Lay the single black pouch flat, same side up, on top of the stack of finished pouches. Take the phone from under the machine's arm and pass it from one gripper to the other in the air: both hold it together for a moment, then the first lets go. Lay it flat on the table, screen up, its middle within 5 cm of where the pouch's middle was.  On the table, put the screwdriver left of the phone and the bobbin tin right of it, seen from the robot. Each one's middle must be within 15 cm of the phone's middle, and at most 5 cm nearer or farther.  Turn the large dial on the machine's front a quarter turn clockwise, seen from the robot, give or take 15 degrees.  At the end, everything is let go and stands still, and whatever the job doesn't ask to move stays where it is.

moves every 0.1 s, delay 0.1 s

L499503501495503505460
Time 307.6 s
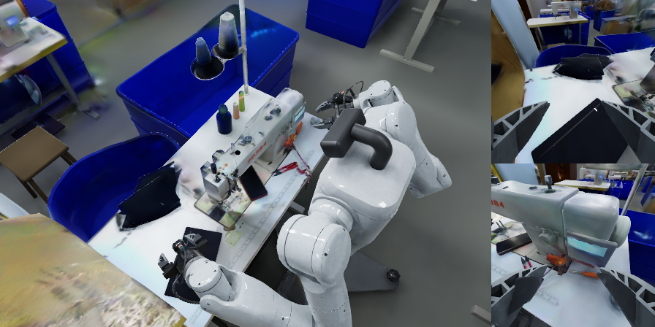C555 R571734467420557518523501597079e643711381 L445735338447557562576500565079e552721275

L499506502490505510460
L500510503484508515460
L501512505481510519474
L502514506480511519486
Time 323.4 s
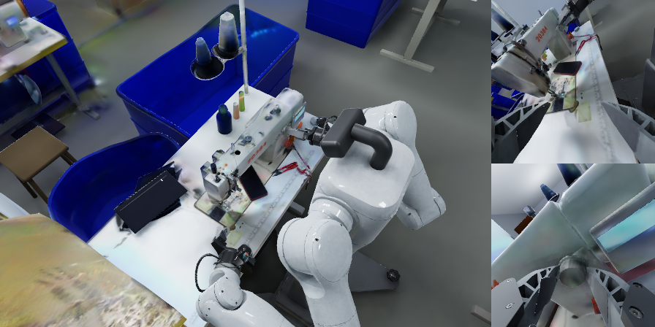C555 R543739457412515545542569559042e628712356 L494742347516553583571552453078e553704254

R499500500481500514490
R499500500490500507490
R499501499497500502490
hold
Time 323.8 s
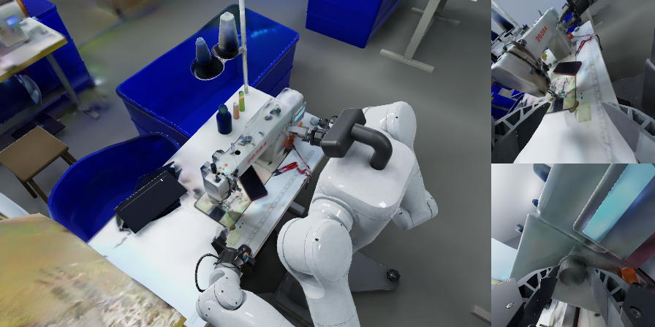C555 R543739457410511542529586541042e625715357 L494742347516553583571552453078e553704254

hold
R499500499500500500538
R499500499500500500538
R500500500500500500527
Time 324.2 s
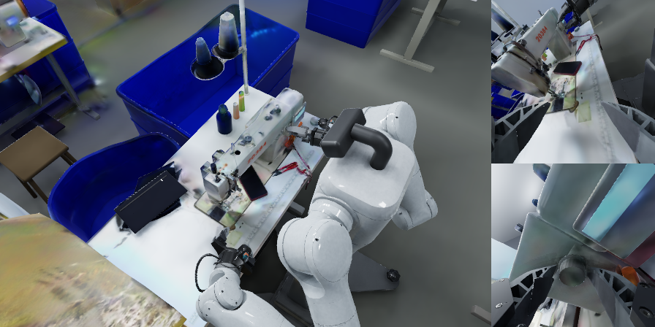C555 R543740456410511542529586541061e625715357 L494742347516553583571552453078e553704254

R500500500500500500507
hold
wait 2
R507500496
R513500491
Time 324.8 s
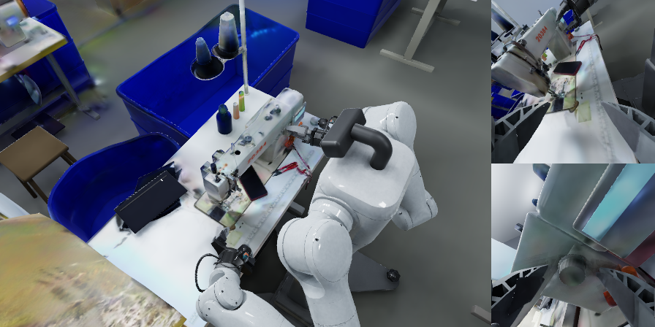C555 R543740456410510542529587541078e625714356 L494742347516553583571552453078e553704254

R515502480503495496500
R513504471506491492500
R501507466510485486500
R489509463513481483500
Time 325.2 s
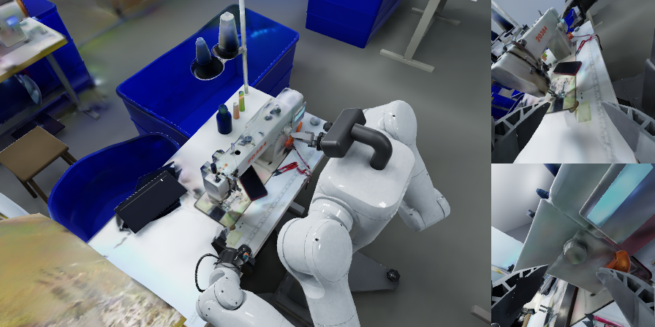C555 R547742447408516535532581549078e631709354 L494742347516553583571552453078e553704254

R483507462514479483500
R483508462513479483500
R482508461514479483500
R481509458515479484500
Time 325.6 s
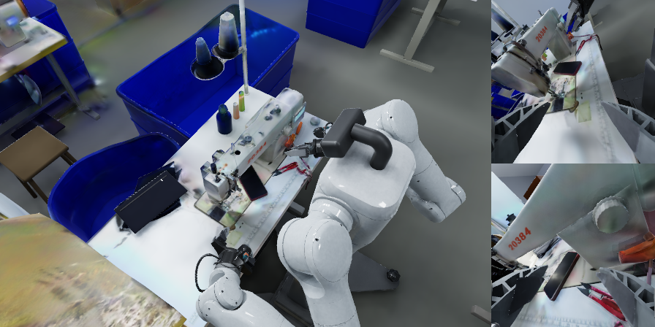C555 R541746433408536513534560572078e641704360 L494742347516553583571552453078e553704254

R481511453516479485500
R480513449517480486500
R479515444517481489500
R479516441517481491500
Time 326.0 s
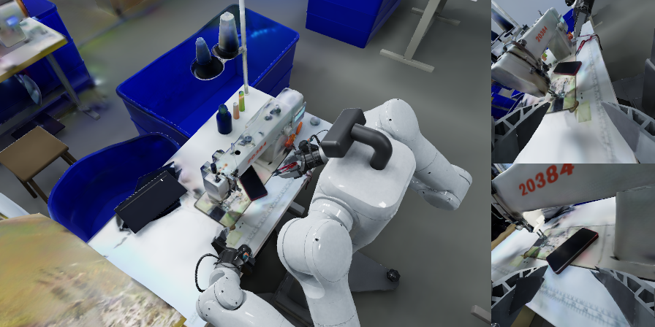C555 R534753415417555500522532592078e648701367 L494742347516553583571552453078e553704254

R480518439517483493500
R479518439517484496500
R483514449512487497500
R488511461508490498500
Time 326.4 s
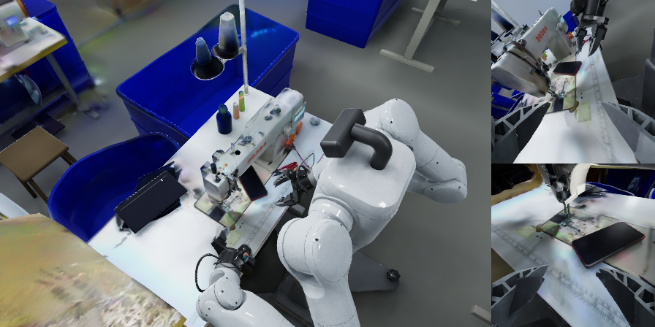C555 R527761393423564498502505600078e649701373 L494742347516553583571552453078e553704254

R493505480504495499500
R498502492
hold
hold
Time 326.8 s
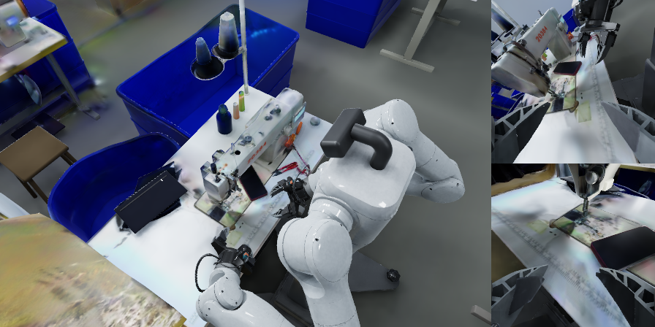C555 R524763386425566497496500600078e648703374 L494742347516553583571552453078e553704254

hold
R495507501
R490513502500501501500
R487515506
R487515510500502502500
R492509518500505502500
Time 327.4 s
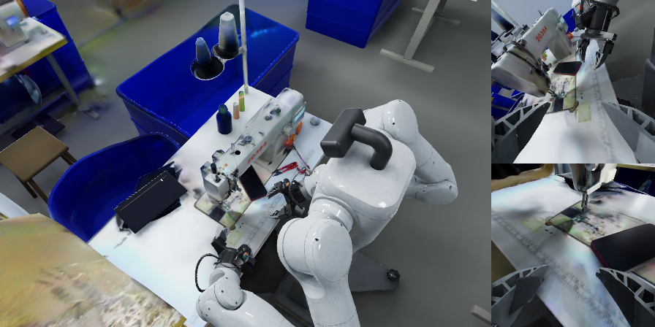C555 R521768387424565498497500600078e645707374 L494742347516553583571552453078e553704254

R499503523500508502500
R501500525500509502500
R502501525500509502500
R501501526500509502500
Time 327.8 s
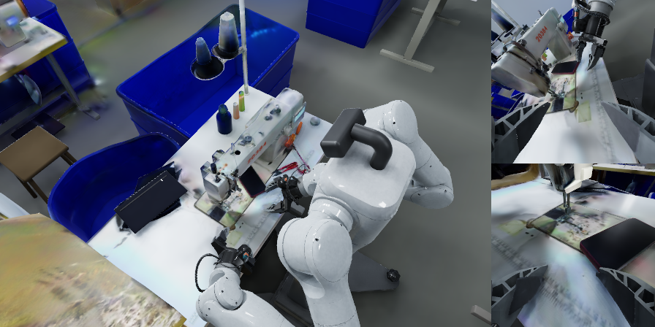C555 R519769396422562506507500600078e643708372 L494742347516553583571552453078e553704254

R500501526500510501500
R498500525500510502500
R495499525500510503500
R494500525501510502500
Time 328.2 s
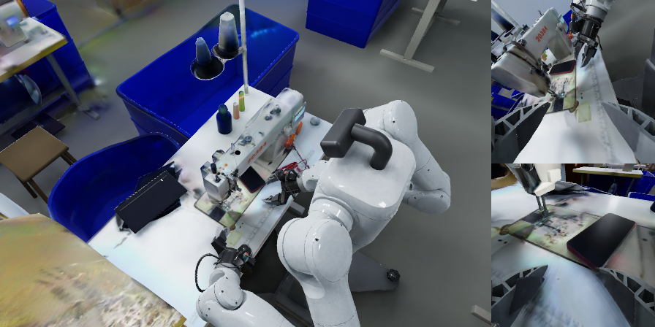C555 R519769406422560516520500598078e640709368 L494742347516553583571552453078e553704254

R493500524501509502500
R494499520500508502500
R496497518500508502500
R505490513502512506500
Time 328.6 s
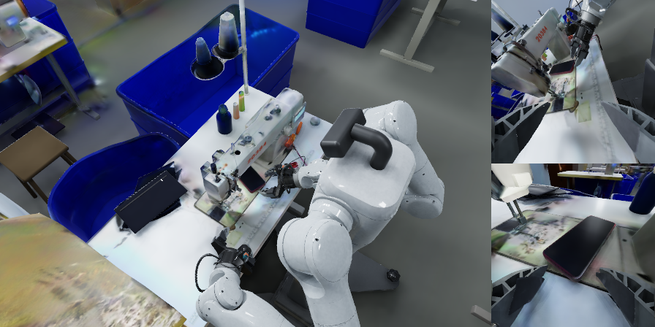C555 R517769415423558526532500595078e636711364 L494742347516553583571552453078e553704254

R513484509505515509500
R515488505504514508500
R509490505503513508500
R505496503501508505500
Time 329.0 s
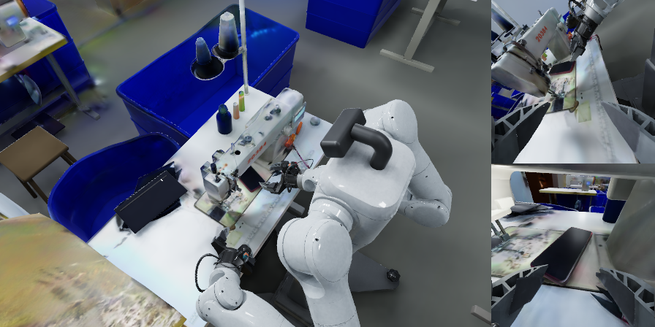C555 R520763420423546545550499586078e636707356 L494742347516553583571552453078e553704254

R502502498
hold
hold
hold
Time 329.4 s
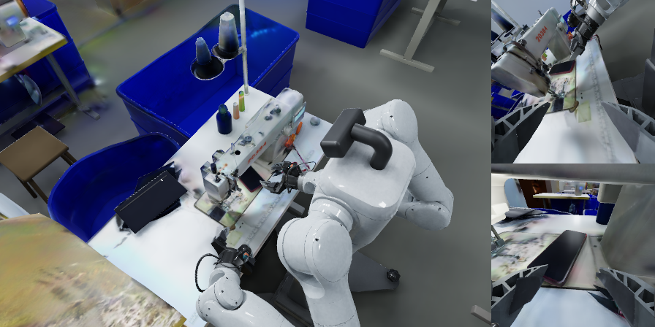C555 R521763420424544549554500584078e635706354 L494742347516553583571552453078e553704254

hold
R493500495503494496500
R485500490506488492500
R474496486509481490500
R468495483511478488500
R469498489510482491500
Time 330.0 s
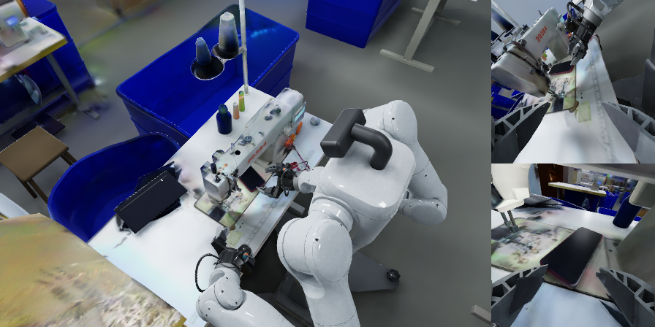C555 R515764415423551538535486592078e635710361 L494742347516553583571552453078e553704254

R471502493507487495500
R483508502504495497500
R491508508
R504505514500504500500
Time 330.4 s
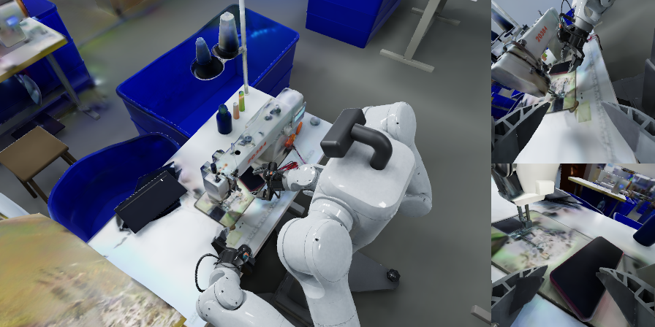C555 R506766413422554531521476595078e631717369 L494742347516553583571552453078e553704254

R512501518500507500500
R515500519501508499500
R515499518500508500500
R516498516500508500500
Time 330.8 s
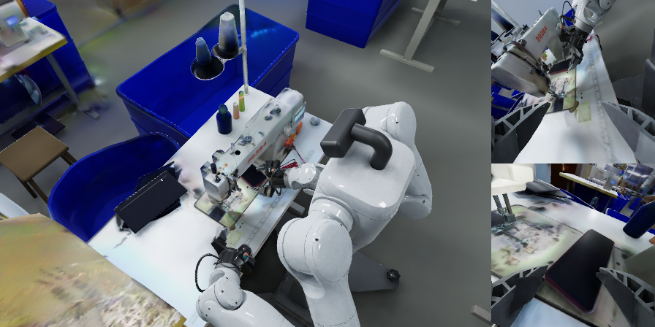C555 R510767419425554537529476593078e631716367 L494742347516553583571552453078e553704254

R517498514500507500500
R517494502499505502500
R517491492499504503500
R520492487495509511500
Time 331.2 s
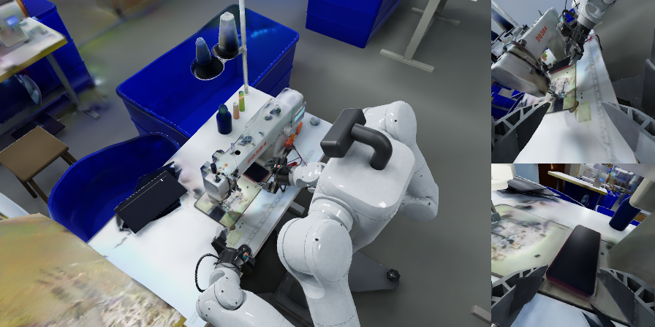C555 R516765422427553543537477590078e633712363 L494742347516553583571552453078e553704254

R522492486491513520500
R524500489491512516500
R520504492493510510500
R510502497496505505500
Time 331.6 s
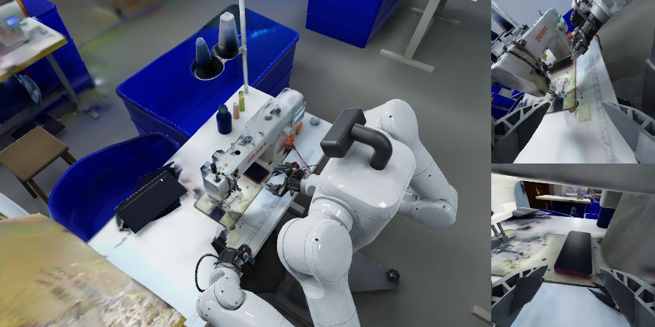C555 R523762418423540550554497584078e637704354 L494742347516553583571552453078e553704254

R504502499
hold
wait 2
Re508502513
Re514505526
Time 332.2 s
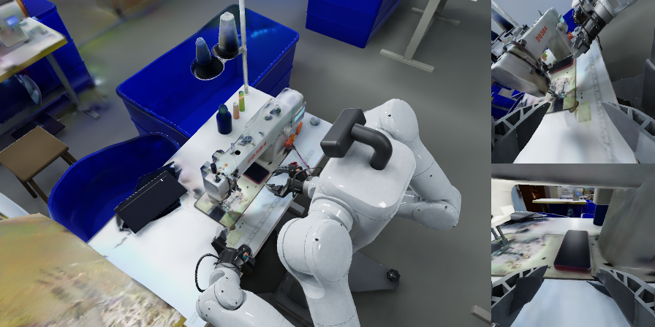C555 R525763417424539552556500583078e638702353 L494742347516553583571552453078e553704254

R498499498e516506533
R498499499e515506536
Re514506540
Re514506544
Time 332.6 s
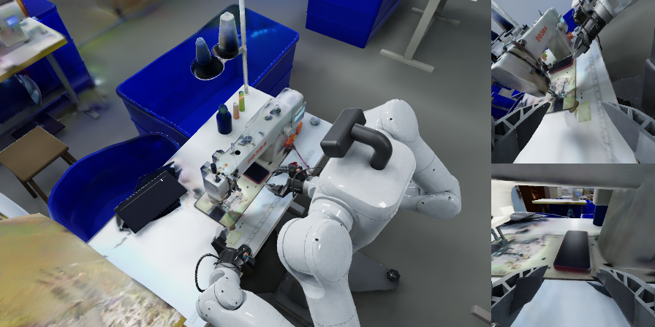C555 R525762417424539552556500583078e643704363 L494742347516553583571552453078e553704254

R501501499e512505547
R502502499e510505549
R502502500e507504550
R503502501e505503551
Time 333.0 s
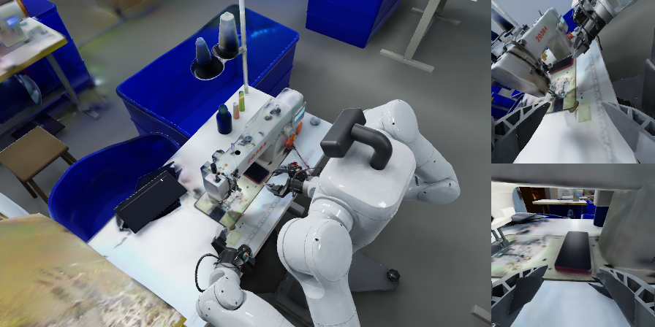C555 R524762417423538551556501583078e646706375 L494742347516553583571552453078e553704254

R503503501
R503503501
R504503501
R504503501
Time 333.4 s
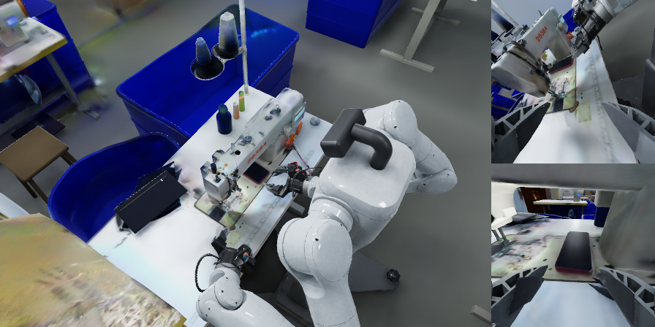C555 R524762417423538551556500583078e647706384 L494742347516553583571552453078e553704254

R502502501
hold
hold
hold
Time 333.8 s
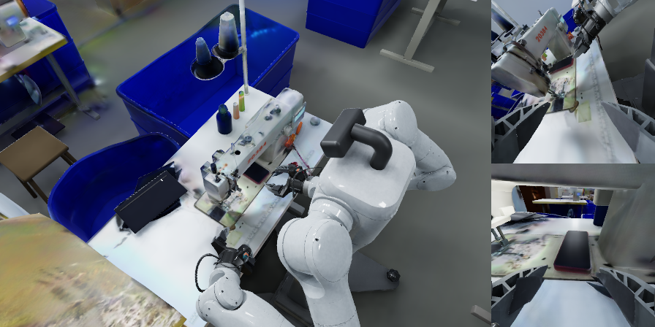C555 R525762417423539551556500583078e647707387 L494742347516553583571552453078e553704254

hold
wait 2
R498505501496502494500
R495510502492504489500
R488507506491506488500
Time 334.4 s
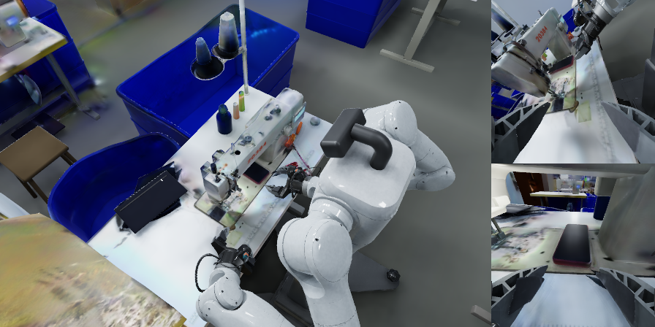C555 R525766417428547551557500582078e646708386 L494742347516553583571552453078e553704254

R485509510490507487500
R482503513495505495500
R481497515501503502500
R485502513504501504500
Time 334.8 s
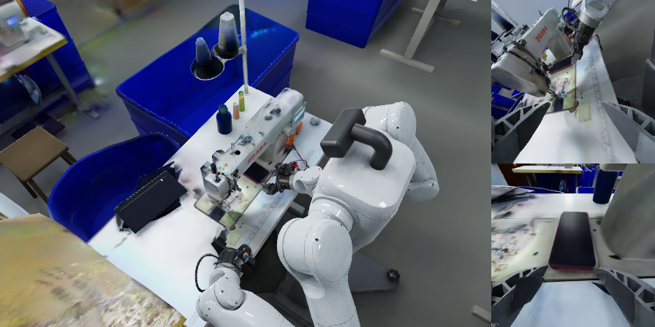C555 R520769420438561550563500578078e637715382 L494742347516553583571552453078e553704254

R484501513505500506500
R485502513505500506500
R484501513505500506500
R487501510504500504500
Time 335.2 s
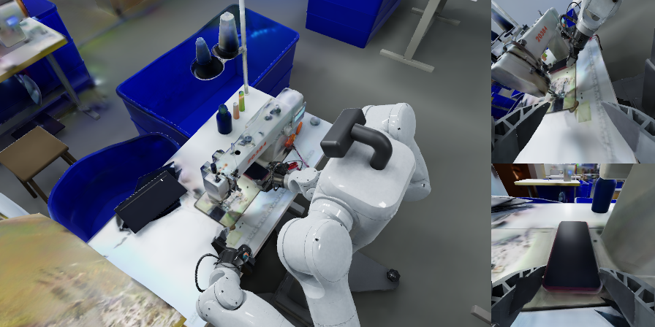C555 R514769425434552554563500577078e633718384 L494742347516553583571552453078e553704254

R490501508503500503500
R494500504
R498500501
hold
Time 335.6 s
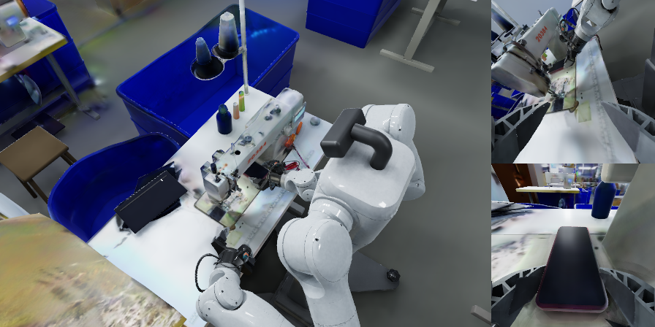C555 R511770428432547556563499577078e631720385 L494742347516553583571552453078e553704254

hold
R499499499500499500484
R499499499500499500484
R500500500500500500485
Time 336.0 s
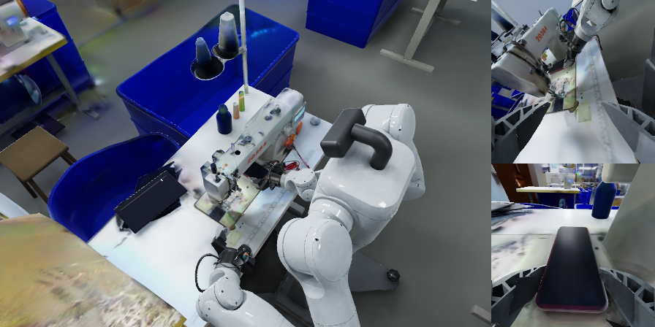C555 R510770428432547556563499578078e631720385 L494742347516553583571552453078e553704254

R500500500500500500485
R500500500500500500485
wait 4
R503494497
R507488495
R517482484500493501490
R526481474500487501490
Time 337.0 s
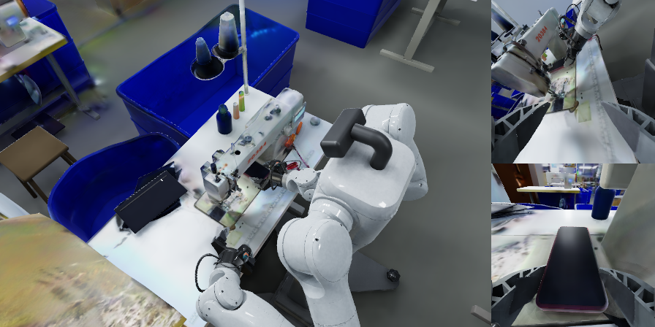C555 R512767426431548554562500579077e634717386 L494742347516553583571552453078e553704254

R532485471501478499490
R531486473503472499490
R529488480504470500490
R526490483503469500490
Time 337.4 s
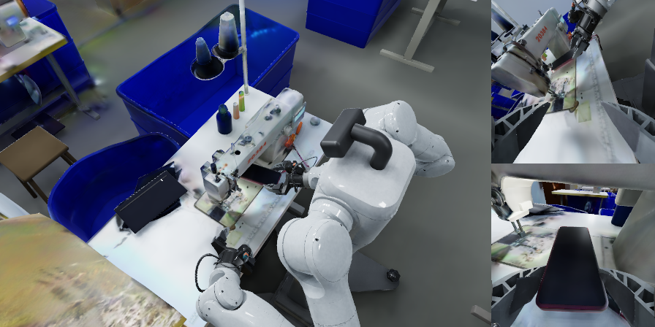C555 R523761414416546529532499595077e650701400 L494742347516553583571552453078e553704254

R524490487504469500490
R521490487505470500490
R517490484506470500490
R513489482506470501490
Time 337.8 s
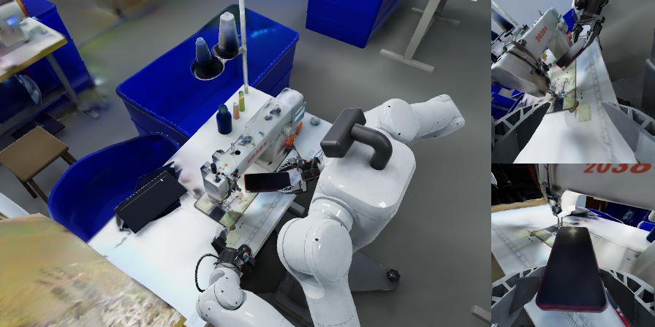C555 R532756407411545492488494599077e653682422 L494742347516553583571552453078e553704254

R504488480508470503490
R497488478509471504490
R482484473511473507490
R471481469513474510490
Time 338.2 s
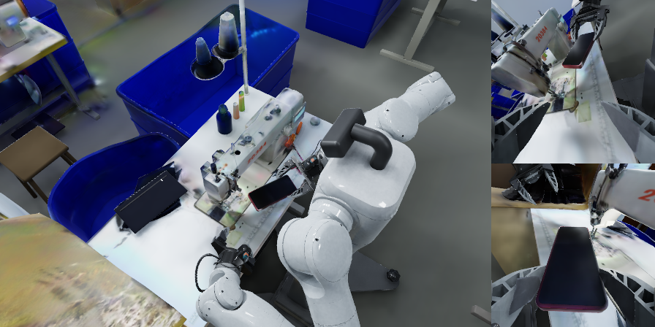C555 R534752397420545460448482584077e646675435 L494742347516553583571552453078e553704254

R460477469514476514490
R454476470515478517490
R460480477511484515490
R469484484508490512490
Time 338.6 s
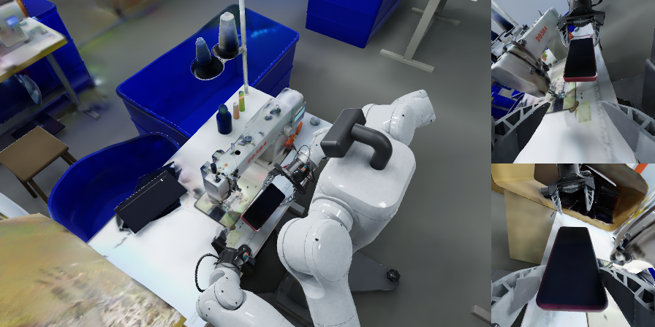C555 R521746384430543443429457555077e640690434 L494742347516553583571552453078e553704254

R483491493504495506490
R493495497
R498498500
hold
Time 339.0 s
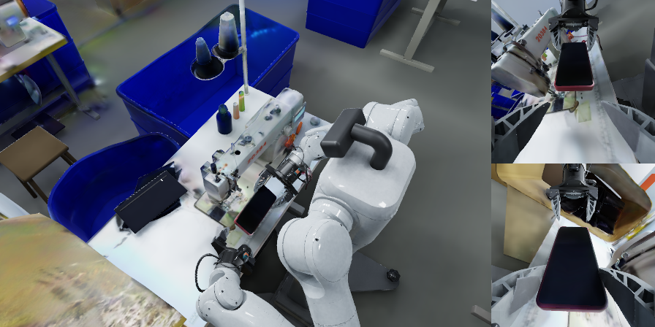C555 R515744381431541441429449548077e635698432 L494742347516553583571552453078e553704254

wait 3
L502502506
L503504512
L506504518501500499500
L508504520e494503500
